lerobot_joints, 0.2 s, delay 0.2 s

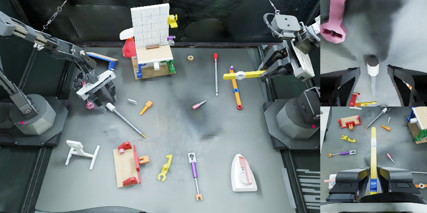R joints 2 -52 31 -2 73 4, -3 -258 316, 0 60 -80, 100 -1 0, 10. L joints 42 1 55 -46 40 -59, 82 217 24, -32 -36 -88, 75 -66 0, 45. Camera -428 0 810, 54 2 -84, 2 -100 -1
{"right_j1.pos": 2.4, "right_j2.pos": -51.7, "right_j3.pos": 31.5, "right_j4.pos": -2.4, "right_j5.pos": 72.8, "right_j6.pos": 3.9, "right_grip.pos": 16, "left_j1.pos": 42.3, "left_j2.pos": 1.1, "left_j3.pos": 55.1, "left_j4.pos": -46.3, "left_j5.pos": 39.8, "left_j6.pos": -59.4, "left_grip.pos": 74}

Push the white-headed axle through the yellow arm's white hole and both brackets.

{"right_j1.pos": 2.4, "right_j2.pos": -51.7, "right_j3.pos": 31.5, "right_j4.pos": -2.4, "right_j5.pos": 72.8, "right_j6.pos": 3.9, "right_grip.pos": 0, "left_j1.pos": 42.5, "left_j2.pos": 1.7, "left_j3.pos": 55.1, "left_j4.pos": -46.3, "left_j5.pos": 39.8, "left_j6.pos": -59.2, "left_grip.pos": 68}
